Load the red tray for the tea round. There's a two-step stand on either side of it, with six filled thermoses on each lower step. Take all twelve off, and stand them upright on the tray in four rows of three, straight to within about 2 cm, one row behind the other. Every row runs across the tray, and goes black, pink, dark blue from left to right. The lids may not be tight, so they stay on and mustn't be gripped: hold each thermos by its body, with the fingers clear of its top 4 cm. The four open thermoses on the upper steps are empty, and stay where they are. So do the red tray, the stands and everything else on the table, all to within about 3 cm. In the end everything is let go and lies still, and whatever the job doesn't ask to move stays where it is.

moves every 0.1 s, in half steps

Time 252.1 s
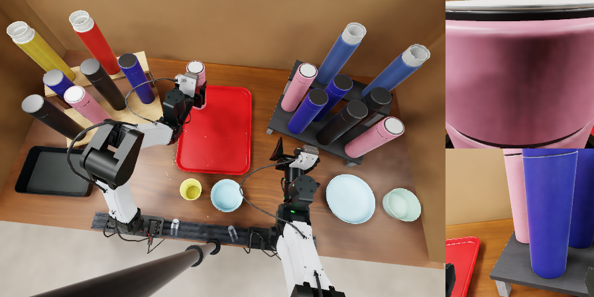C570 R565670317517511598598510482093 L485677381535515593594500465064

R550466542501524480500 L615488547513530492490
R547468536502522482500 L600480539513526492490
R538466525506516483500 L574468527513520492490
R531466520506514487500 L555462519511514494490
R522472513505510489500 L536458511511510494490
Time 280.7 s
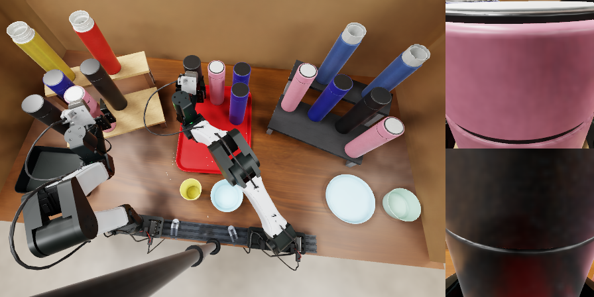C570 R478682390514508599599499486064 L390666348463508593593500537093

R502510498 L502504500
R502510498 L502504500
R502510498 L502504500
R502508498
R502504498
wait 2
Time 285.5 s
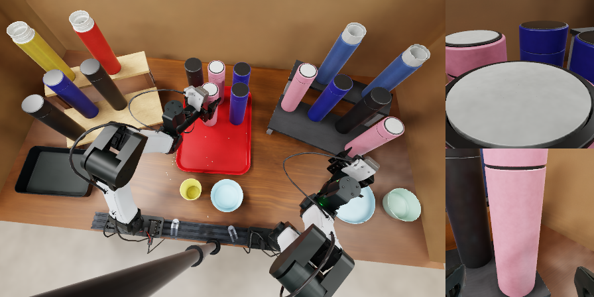C570 R616669302572510569569500428078 L497676365567507574574501433062

R500482514504490497500 L524506497496508499490
R500484512502492498500 L520506495496508499490
R501484510 L520504495496508499490
R503484510 L520504495496508499490
R503480510 L520504495496506499490
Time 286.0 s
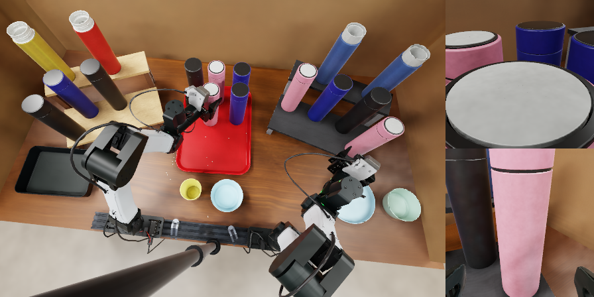C570 R616668303569509571572500430078 L498676365568507573573501432062

R503486508 L516506496496506499490
R501494504 L512504496
L506504497
L504504497
L502504498
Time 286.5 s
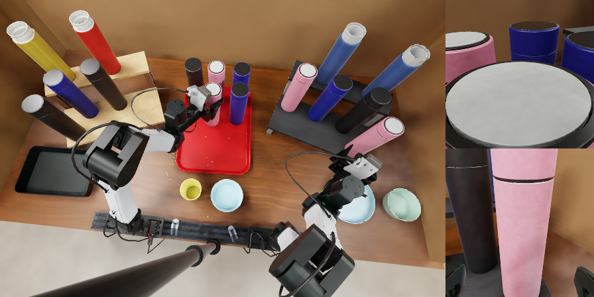C570 R616667304569509572572500431078 L500676365569508572572500431062

L502504498
L502504498
L502504498
L500504498
L500504498
L500504500
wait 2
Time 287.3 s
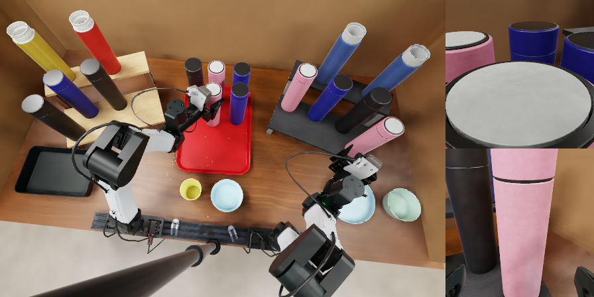C570 R616667304569509572572500431078 L500676365569508572572500431062

R507500505500502500515 L502514502
R511500511500502500515 L504524503
R528502529500502500508 L504534503
R542502541 L503544506498498502490
R553504554 L499550506
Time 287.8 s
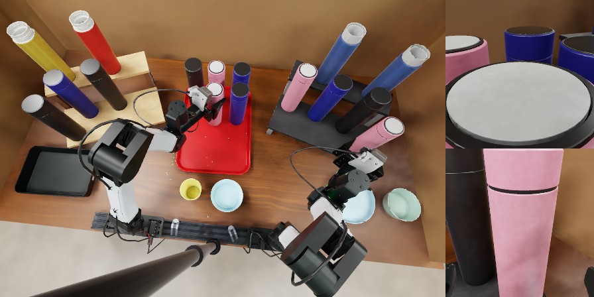C570 R622666309569508572572500431092 L502676365571503571571499429063

R556506557 L497558506495496505490
R554506556 L495562505493496507490
R549506550 L492568503491496509490
R535504538 L490566503489494511490
R523504525 L490570503489494511490
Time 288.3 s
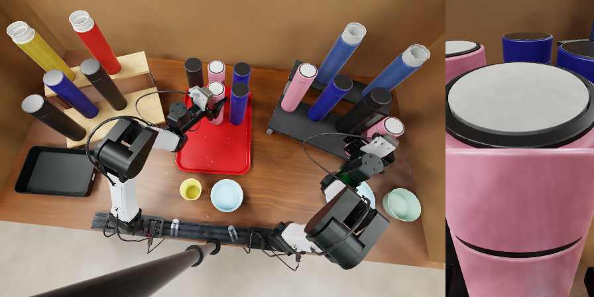C570 R632666319569508572572500431092 L503676366571498570570500429062

R510508513 L488570502487494512490
R503510506 L488570502488494514490
R501512504 L488570500488494514490
R500510502 L486570500488494514490
R500510502 L486570500488494514490
R500510502 L486570500486494514490
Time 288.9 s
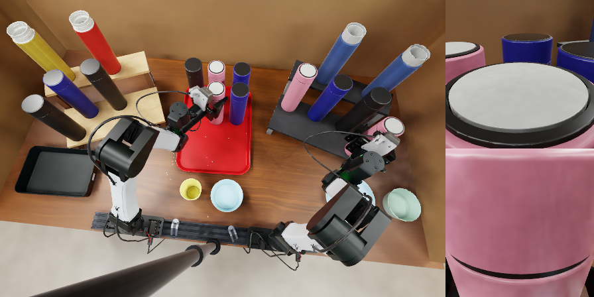C570 R633666320569508572572500431092 L503676366571497570570500428062

R500508502 L486570500486494514490
R500504500 L486570500488494514490
L486570500488494514490
L486570500486494514490
L486570500486494514490
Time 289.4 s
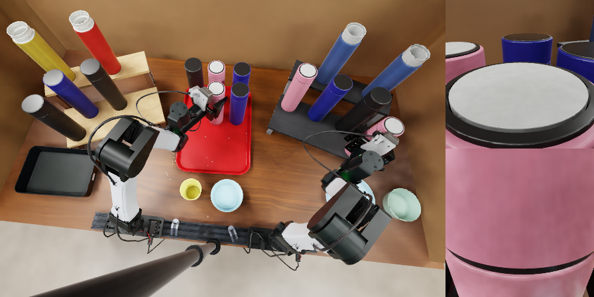C570 R633667320570508571571500430092 L503676366571497570570500428062

L486570500488494514490
L486570500486494514490
R500500500 L500500500500500500490
hold
L500504500
L500508500
R500500500500500500460 L500508500498500502518
R500500500500500500460 L500506500498500502518
R500500500500500500460 L498506500498500502516
R500500500500500500460 L489484508506494499500
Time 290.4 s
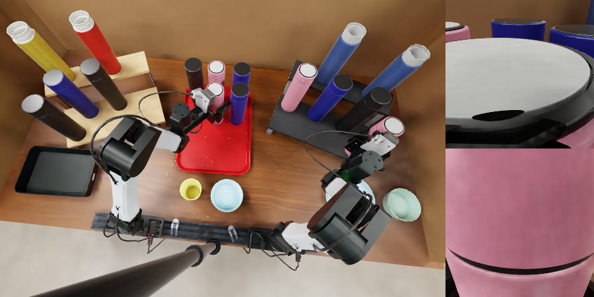C570 R633667320570508571571500430063 L505679365573501568568497427079

R500500500500500500460 L485480510508494499500
R500500500500500500460 L487480510508494499500
R500490500 L484480504508494499500
R500480500 L484484498506496501500
R498462500 L474486487
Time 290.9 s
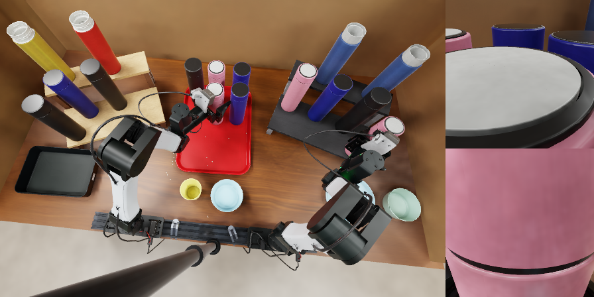C570 R633667321570510571571500430063 L505679365573500568568497427079

R494444499 L465486476
R470438500505494495490 L456476471504496501500
R452432504509488493490 L454468472504496501500
R419428511511478491490 L446466473506492501500
R392430510511472492490 L440468472506490501500
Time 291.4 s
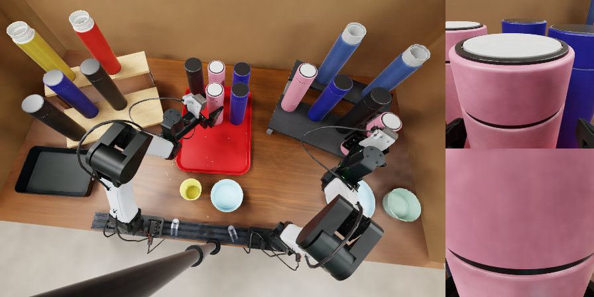C570 R626662322565513575575500434063 L497678359571502570570497429080

R363444514509464495490 L426472475504486501500
R347452518509460495490 L417472479504480503500
R339462517509456495490 L399468485506472503500
R339468515509456495490 L388470488506466503500
R340476513510458497490 L374472494506460503500
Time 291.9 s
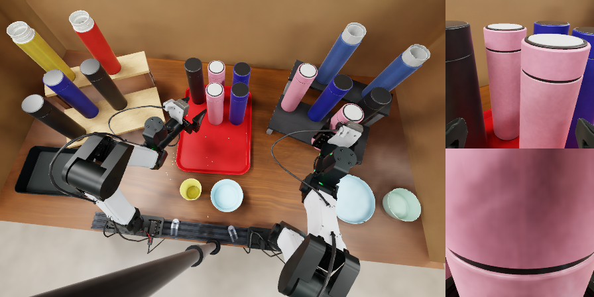C570 R594658327541512590591500458063 L480676354561504579579497439080

R342480513508460497490 L368474495504456503500
R346488510508462499490 L364474496504454503500
R354492507508464499490 L364478496503452504500
R360504508508466499490 L364484496501452504500
R364508510508468501490 L364486496501452504500
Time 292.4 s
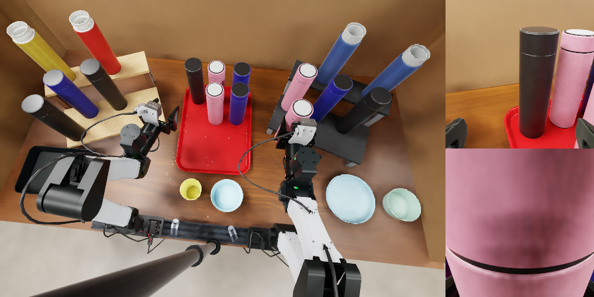C570 R559659332510510599600499490063 L454672353537504593593498463080

R367518513506468501490 L364484494501452504500
R367536517500468502490 L364486492499452506500
R369542517500466502490 L365484489499452506500
R367542517500466502490 L365484487499452506500
R367538519502464502490 L373486486499454504500
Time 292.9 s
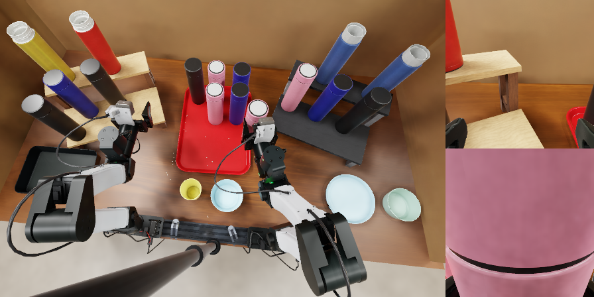C570 R531667336485510598599499516063 L431669352510506599599498490080

R364532522502464502490 L379488486499456504500
R370516527506464503490 L395490485497462504500
R374502527511464505490 L406488488497466504500
R396496522511470505490 L424480492501472504500
R411498516509472505490 L435474494503476504500
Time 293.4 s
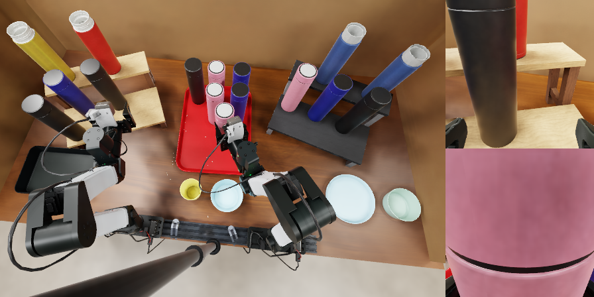C570 R504679340461513591592499539063 L411671350486512598599499514080

R437488512509480505490 L449470499505482505500
R455480510509484505490 L460466501507486505500
R471472506509490505490 L472468502507490505500
R481468507511492507490 L480472503507492505500
R487468506511494507490 L482472502507492505500
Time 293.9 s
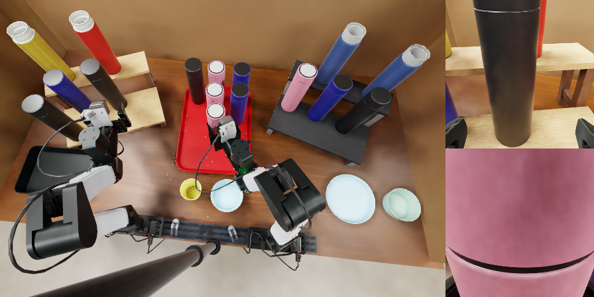C570 R498681341456514589589500545063 L407670349482512598598499519080

R489468506509496505490 L484472502507492505500
R489468506509496505490 L484472502507494505500
R491466505509496505490 L486472502507494505500
R490470503509496505490 L488476502504496503500
R494478501506496503490 L492486501
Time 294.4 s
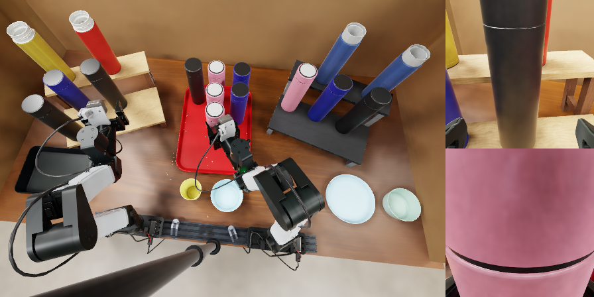C570 R497680341454511588589500546063 L405667350479509597598500521080

R496482501 L494494501
R498488498
R500488500
R502490500
R502490500
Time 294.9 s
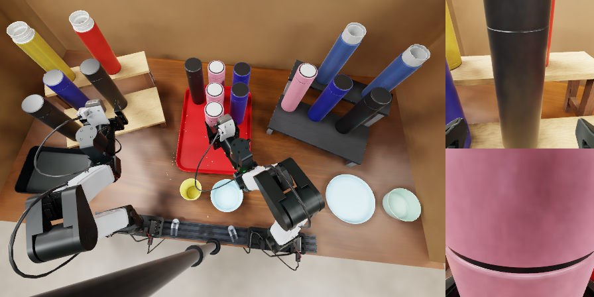C570 R496679341453510588588500547063 L405667350479509597598500521080

R502490500
R502492500
R502494500
hold
hold
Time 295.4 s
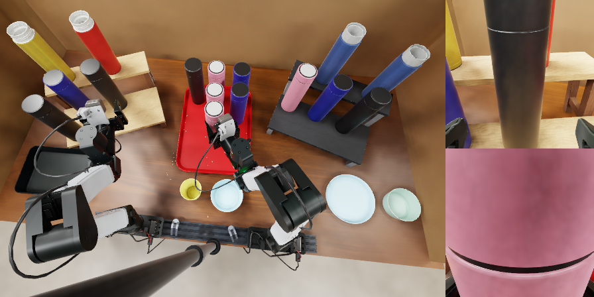C570 R496678341453509588588500547063 L405667350479509597598500521080

hold
hold
hold
R502510500 L499500508500500500514
R502516500 L496500517500500500514
R502524500 L489504540500500500507
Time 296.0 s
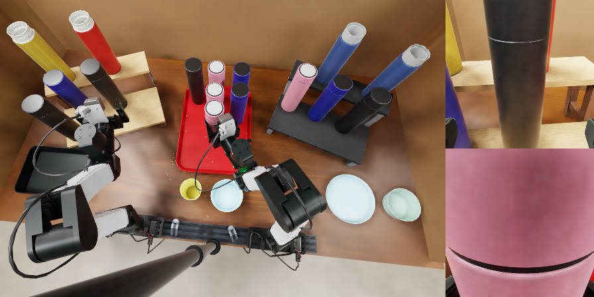C570 R496675341453506588588500547063 L404665351479508597598500521093

R502540500 L485514556
R502554500491502495490 L481518573
R502564500489502493490 L480514581
R502562498489502495490 L482514579
R502556498489500495490 L485516571
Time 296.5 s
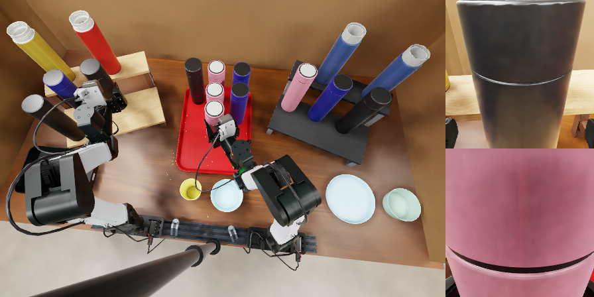C570 R496677342453504588588500547063 L400665367478508597598500522093

R501554496489500495490 L490518550
R501552496489500495490 L494520535
R503550496489500495490 L498522518
R503550496487502494490 L502524512
R503548496489502493490 L503526506
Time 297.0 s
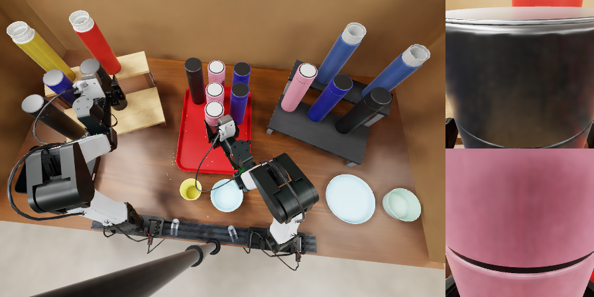C570 R496678342453503588588500547063 L399664372478506597598500522093

R503546496489502495490 L503526506
R503546496489500495490 L503528504
R503540496489500495490 L503528504
R503526494494500497490 L503522504
R503516496 L504512501
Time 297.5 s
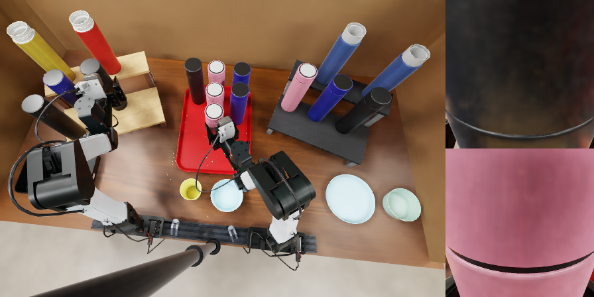C570 R496682342453507588588500547063 L398667373478509597598500522093

R501514496 L504504499
R502506498 L504502499
hold
hold
hold
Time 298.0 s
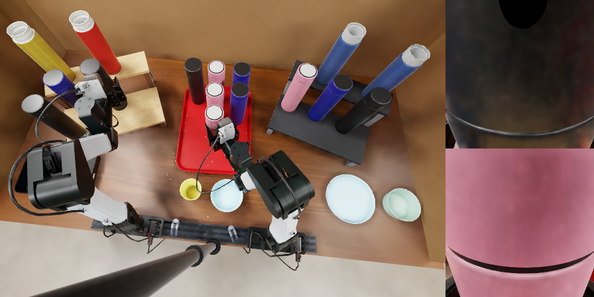C570 R496684341453509588588500547063 L398667373478509597598500522093

R500498500500500500531 L500502500500500500460
R500498500500500500531 L500502500500500500460
R500498500500500500525 L500502500500500500460
L500502500500500500460
L500502500500500500460
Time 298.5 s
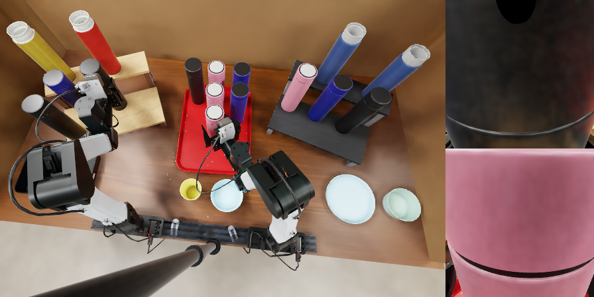C570 R496683341453508588588500547092 L399667373479509597598500521064

L500502500500500500460
hold
R505500491 L500492498
R508496485 L500484498
R523488463498502498500 L504466499
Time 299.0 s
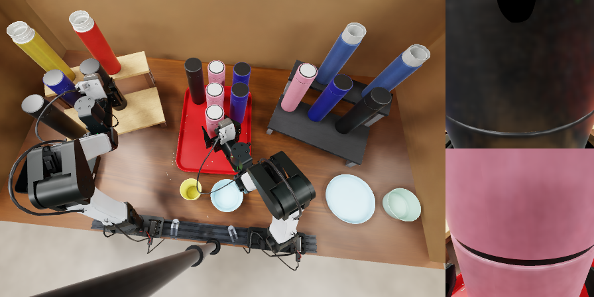C570 R497683340453509588588500547092 L399667373479509597598500521064

R535482447496502499500 L506446499
R563474441498508500500 L526440497502508502490
R584474449498512500500 L546434496508514501490
R616480465498522500500 L582426497512526502490
R635478480498530500500 L611420498514536500490
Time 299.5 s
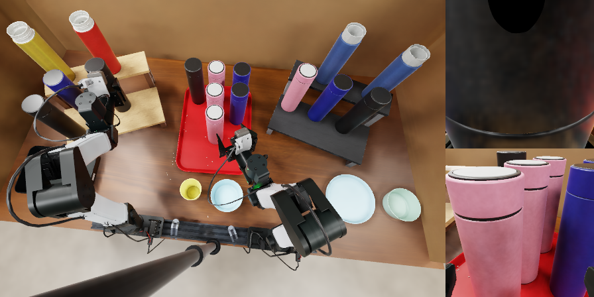C570 R510678330459511591591500541092 L403667372482516597598501518064

R643480495500536502500 L640418494516546500490
R646482505504538501500 L656418490518552500490
R647488511502540502500 L667430484516556500490
R647494513500540502500 L669444480514558498490
R645488513502542502500 L666462476514558498490
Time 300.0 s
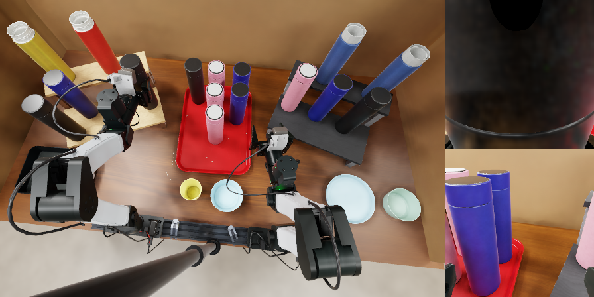C570 R543673332489508599599500511092 L433663373514515598599499486064

R645486515500542502500 L662474475514558498490
R646480519500542502500 L656502472512556498490
R647464527504544501500 L650538472506556497490
R637460527506540499500 L631560471502552498490
R628470524502538500500 L615566469502548500490
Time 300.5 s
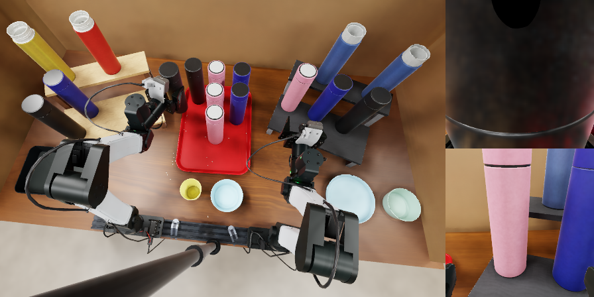C570 R575669335521507597598499479092 L465670370549511586587498451064

R609486518498534502500 L591552472502540500490
R595492516498530502500 L576540476504534499490
R570494513500524502500 L554518481506526497490
R554500509498518502500 L539502487508520497490
R535504506498512502500 L525484491508514497490
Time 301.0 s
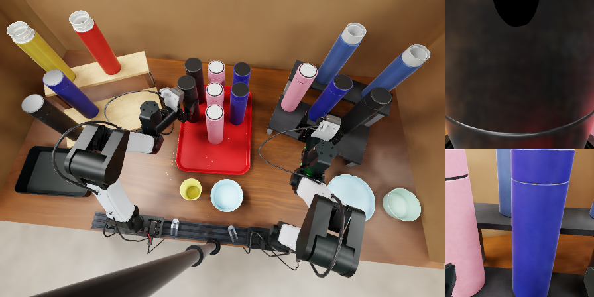C570 R589666337535508593594499465092 L476682367562514577578497438064

R527504505500510502500 L517472494510510497490
R519504506500508502500 L516468496510508497490
R519502506500506502500 L514466496510508497490
R517500506500506502500 L514468496510508497490
R517498506 L514468496510506497490
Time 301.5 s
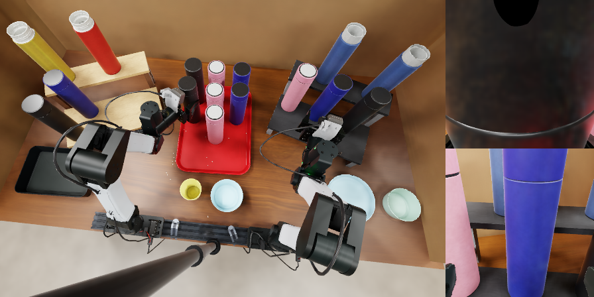C570 R590667338537508593593499463092 L477682366564513576577497436064

R513500504 L512470498510506497490
R508504501 L508474499508504499490
R504504501 L504476501506502499490
L501478504506500499490
L501478504
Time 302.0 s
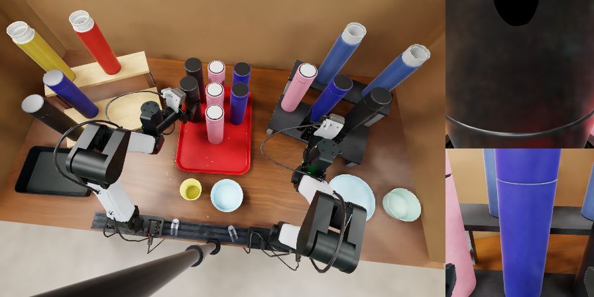C570 R591667338538508592592500461092 L478681366565511575575497434064

L501480504
L500482502
L500486502
L498494500
hold
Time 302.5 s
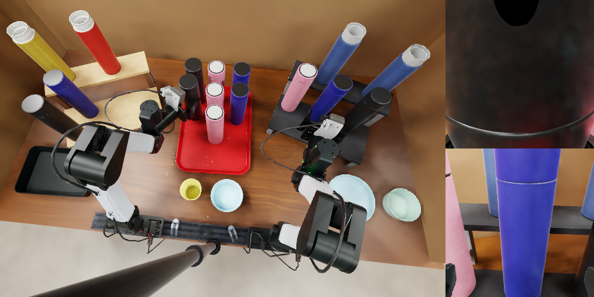C570 R591667338539509592592500461092 L478678366566509575575499434064

hold
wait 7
R503500508 L498510500
R508500515 L498516500
R519500534 L498524500
R525500549 L500532500
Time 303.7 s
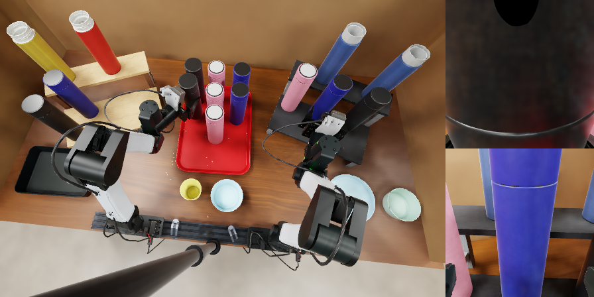C570 R594667342539509592592500461092 L478676366566507575575500434064

R531500567 L500546498494500501490
R532502574 L498556498490500501490
R527502571 L498560498488500504490
R523502566 L497558496488500504490
R514502547 L497552496490500501490
